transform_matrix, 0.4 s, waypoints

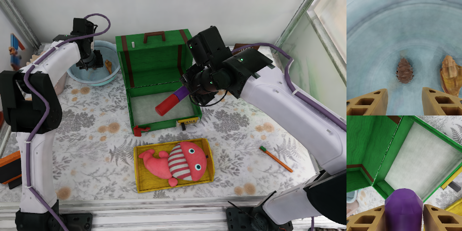R 353 -88 221, 47 23 -85, -63 -58 -51, 33. L 598 281 60, 51 16 -85, 19 -98 -6, 33. Camera -5 1 702, 48 -7 -88, -4 -100 6
right matrix: 0.614 -0.635 0.470 0.353 -0.779 -0.583 0.230 -0.088 0.128 -0.507 -0.852 0.221; gripper: 0.033
left matrix: 0.838 0.194 0.510 0.598 0.132 -0.979 0.156 0.281 0.530 -0.063 -0.846 0.060; gripper: 0.033

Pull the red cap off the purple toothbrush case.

right matrix: 0.600 -0.645 0.474 0.357 -0.787 -0.581 0.207 -0.091 0.142 -0.497 -0.856 0.216; gripper: 0.000
left matrix: 0.789 0.180 0.588 0.598 0.126 -0.983 0.131 0.274 0.602 -0.029 -0.798 0.104
